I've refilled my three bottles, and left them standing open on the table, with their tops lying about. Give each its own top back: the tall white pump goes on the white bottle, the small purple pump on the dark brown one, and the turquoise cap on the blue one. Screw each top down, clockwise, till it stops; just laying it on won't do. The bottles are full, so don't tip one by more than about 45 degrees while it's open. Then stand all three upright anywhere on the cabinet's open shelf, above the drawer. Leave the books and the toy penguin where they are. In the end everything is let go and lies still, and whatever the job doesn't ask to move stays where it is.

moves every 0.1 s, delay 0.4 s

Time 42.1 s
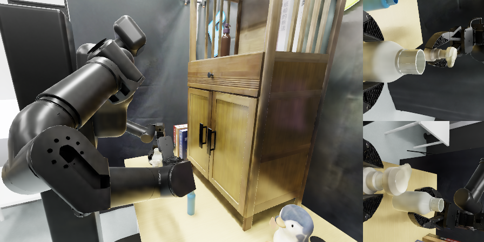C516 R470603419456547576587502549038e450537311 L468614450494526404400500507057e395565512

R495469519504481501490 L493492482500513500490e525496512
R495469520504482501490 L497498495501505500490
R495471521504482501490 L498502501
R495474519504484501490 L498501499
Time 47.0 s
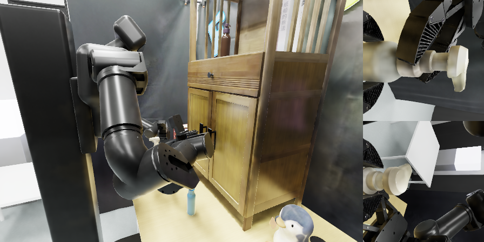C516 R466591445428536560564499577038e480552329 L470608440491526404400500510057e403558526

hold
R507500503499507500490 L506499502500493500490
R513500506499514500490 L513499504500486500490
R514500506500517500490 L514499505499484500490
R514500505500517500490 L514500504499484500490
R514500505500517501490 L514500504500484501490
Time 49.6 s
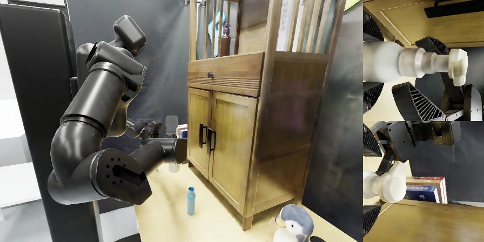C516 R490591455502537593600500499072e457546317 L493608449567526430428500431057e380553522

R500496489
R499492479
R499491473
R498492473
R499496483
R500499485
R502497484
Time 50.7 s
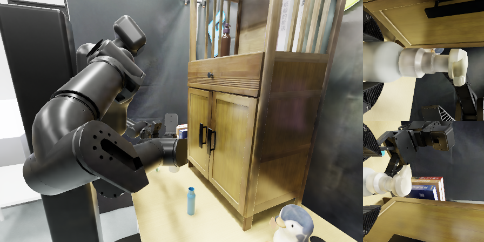C516 R490586442502536593600500498072e458533308 L493608449567526430428500431057e380553522

R503502491
R502502492
R502502493
R502502493e495497499
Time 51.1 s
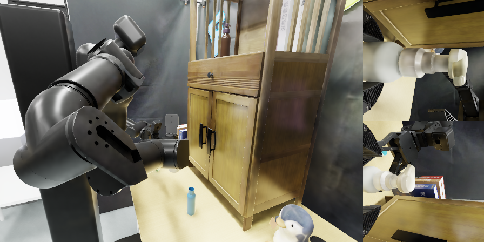C516 R491585438502536593600500498072e458529306 L493608449567526430428500431057e380553522

R502501493e495498499
R502501494
R501501496
R500501498
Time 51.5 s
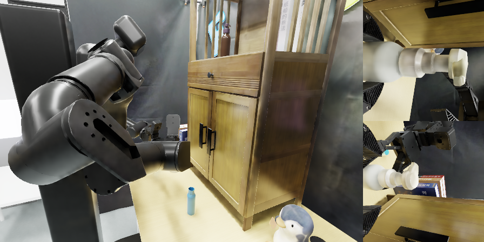C516 R492586435501537593600500499072e457527305 L493608449567526430428500431057e380553522

hold
hold
hold
L498478510499504499490
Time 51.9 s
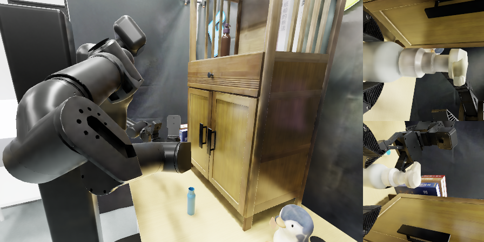C516 R493586434502537593600500498072e456526305 L493608449567526430428500431057e380552523

L496457520499508499490
L497446527499510498490
L496446525499510499490
L496446524499510499490
L496446524499510499490e505461527
L495447524499510498490e506458524
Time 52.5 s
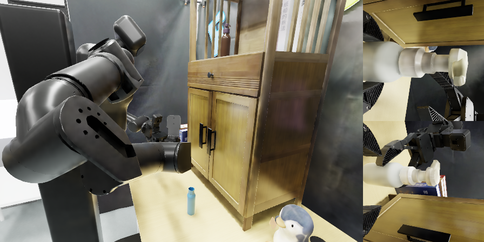C516 R493586434502537593600500498072e456526305 L491595456560524424422499438057e380544531

L495447525499510498490
L495448524500510499490
L496448523500509499490
L497448520500506499490
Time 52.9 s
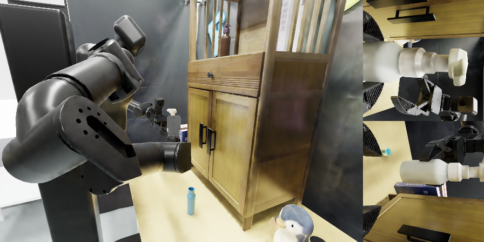C516 R493586434502537593600500498072e456526305 L489576464551522417415498448057e382529542

L498453519501504501490
L498454518501500502490
L501448516500497500490
L503445513500494499490
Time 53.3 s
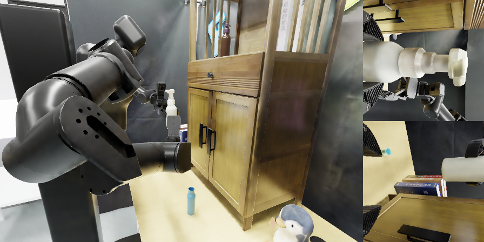C516 R493586434502537593600500498072e456526305 L488549474540517410409500459057e392497552

L505445510501491499490
L507444507501488500490
L508443505501485500490
L508443504501484500490
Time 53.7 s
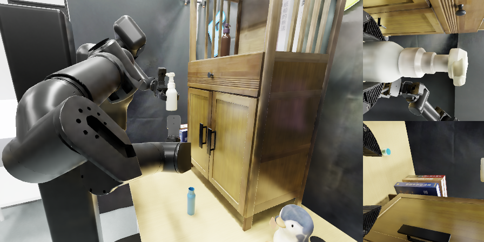C516 R493586434502537593600500498072e456526305 L488532480542517411410498457057e398469548

L508444503501484500490
L508443503501484499490e456476441
L508442502501485499490e455486440
L508440501502485498490
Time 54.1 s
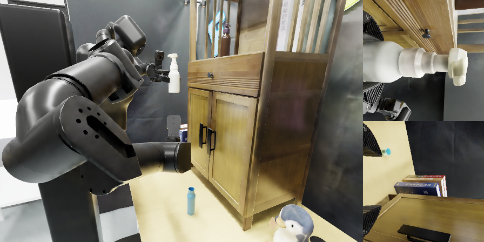C516 R493586434502537593600500498072e456526305 L492506484560517422421498438057e388447528

L508441501502485499490
L507441501502485499490
L508440502503485499490e470514466
L505462501503491498490e480513490
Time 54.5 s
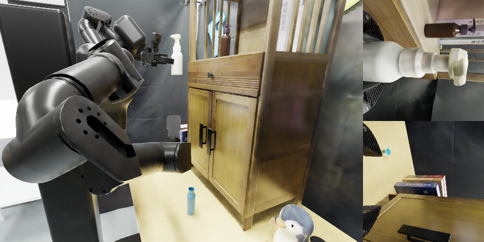C516 R493586434502537593600500498072e456526305 L497483487577517439438497421057e374438505

L500482497501499497490
hold
hold
hold
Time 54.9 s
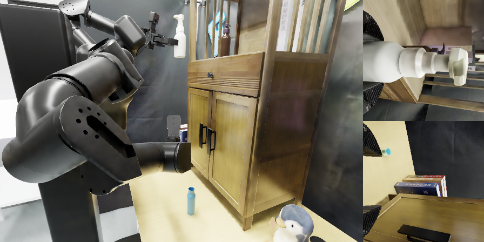C516 R493586434502537593600500498072e456526305 L500465488587518454454498411057e365439488

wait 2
L513500502500496500490
L526501503500492500490
L532503501501491501490e518490515
L532504500501492501490e519491520
L531502498500493500490
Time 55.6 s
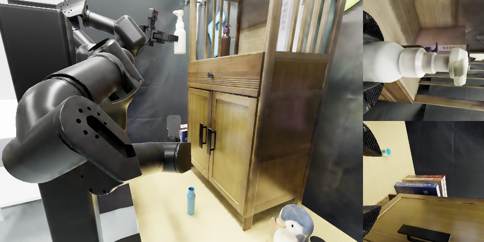C516 R493586434502537593600500498072e456526305 L501462488588517456455498411057e364440489

L532503499500492500490
L532503499501492501490
L532503499501493501490e528490513
L533502499501492500490e529492518
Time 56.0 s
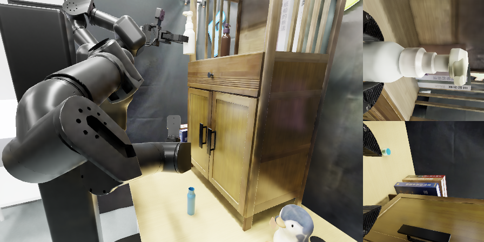C516 R493586434502537593600500498072e456526305 L513463490593517468468498405057e371436493

L532502498500493500490
L531502497500493500490
L528502499501493500490e529495511
L520502498501496501490e521500517
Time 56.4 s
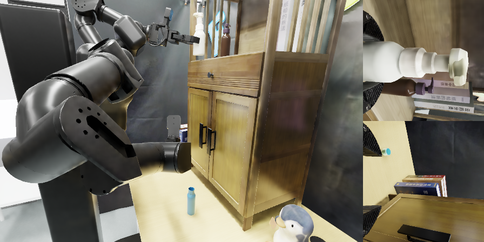C516 R493586434502537593600500498072e456526305 L528464492597518482482498402057e383430496

L516502497500498500490
L514502498500497500490
L513503498500497500490
L508501498e509503512
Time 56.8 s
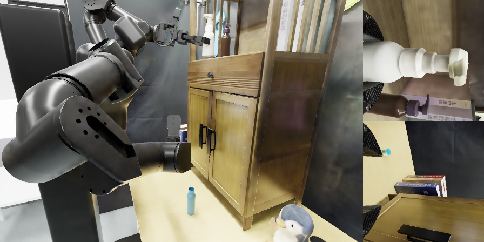C516 R493586434502537593600500498072e456526305 L538465493598519492492498400057e394428500

L504503498e506505517
L501505498
L501505497
L501505498
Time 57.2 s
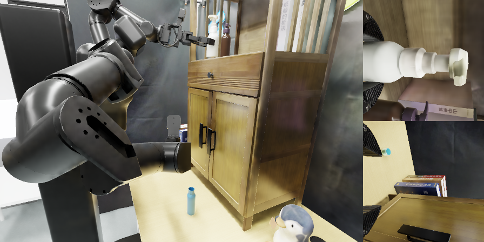C516 R493586434502537593600500498072e456526305 L542466493598518496496498400057e399427502

L500505499
L500506499
L500504499
L500503499e501502506
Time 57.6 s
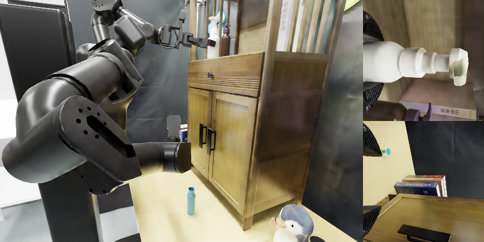C516 R493586434502537593600500498072e456526305 L543468493598518496496498400057e400428506

L500503499e501502506
L500503498500500501531
L500502498501500501531
L499502498501500501528
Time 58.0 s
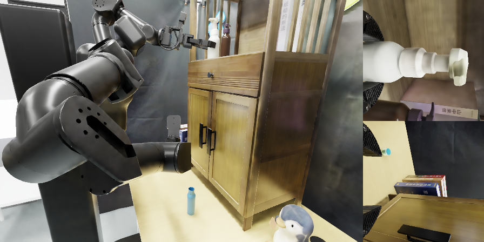C516 R493586434502537593600500498072e456526305 L543469493598518496496498400057e401428506

L499501499500500500513
hold
hold
hold
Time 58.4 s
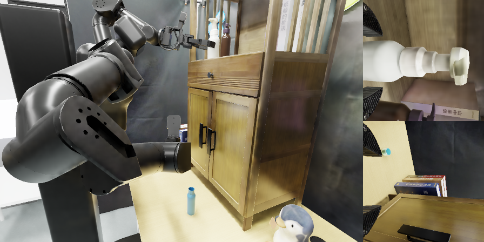C516 R493586434502537593600500498072e456526305 L543470493598518496496498400084e401429507

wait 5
R501512495500505500505 L486498501
R501524489501510499505 L471496502
R499532486501513501500 L463494504500501500500
R498521491500508501500 L476496504
R499521491500508501505 L476497503500504499500
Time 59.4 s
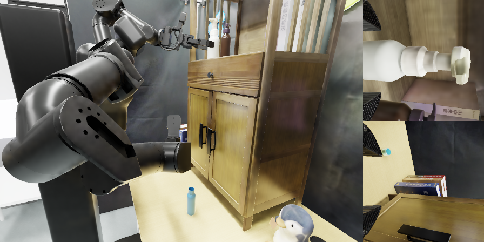C516 R493586434503537593600499497072e455526305 L542470493598518496496498400088e400429507

R502526488501512499500 L469499502500507500500
R499533486501513501500 L466498504500507500500e460528518
R498532486501513501506 L466497503500510499500e461533521
R501533485501514500505 L464498501499513499500
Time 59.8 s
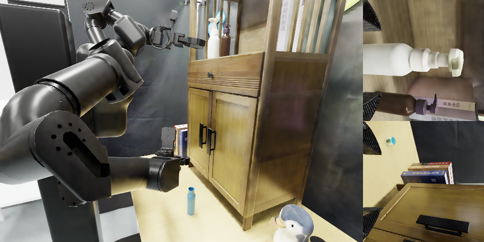C516 R494596429517535592598498483077e445530308 L530469492598518492492499400088e385434509

R500531487501512500500 L468499503499511499500
R500532487501512500500 L469500504499511500500
R502532486502513499500 L467502503499513500500
R500531487502512500500 L471499505499511499500e479529508
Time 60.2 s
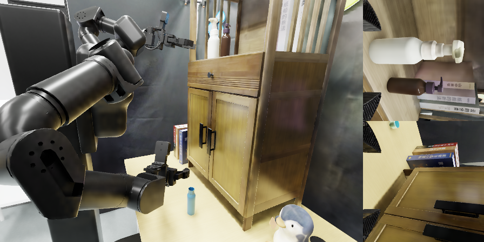C516 R495609423535534588593498464084e435535312 L516469492596519477477499403088e371445514

R501531487502512499500e482521528 L477508506501510501500e487524509
R502533486502513499500e484524533 L480516505503511503500
R501532486502513500500 L483518506503510503500
R502531486502513499500 L488524507504509504500
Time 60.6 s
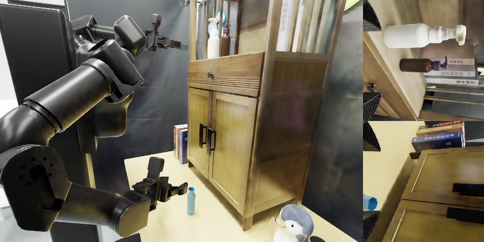C516 R495621417549531581586499449085e427543321 L503470491590519460460499409088e361455516

R502532487502513499500 L491532507505509506500
R501532488502512499500 L493533507505508506500
R501518494501506499500 L493533507505509506500
R501507499 L493535507506510506500
